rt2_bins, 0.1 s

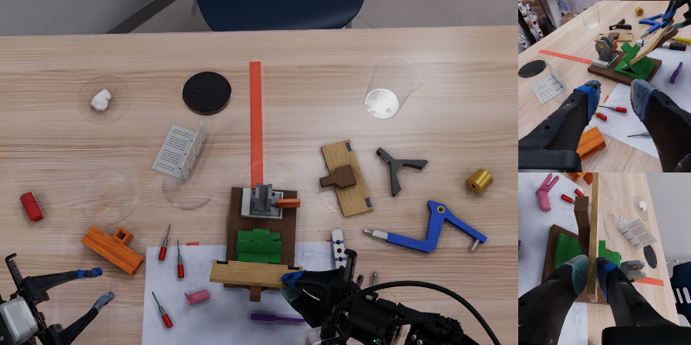R 222 -35 101, 45 82 -35, 70 -8 71, 6. L 220 191 151, 48 -87 -12, -88 -46 -15, 25. Camera 125 2 814, 33 -1 -94, -3 -100 0

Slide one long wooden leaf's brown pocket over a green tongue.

0 129 128 127 128 128 128 255 128 128 128 128 128 128 184
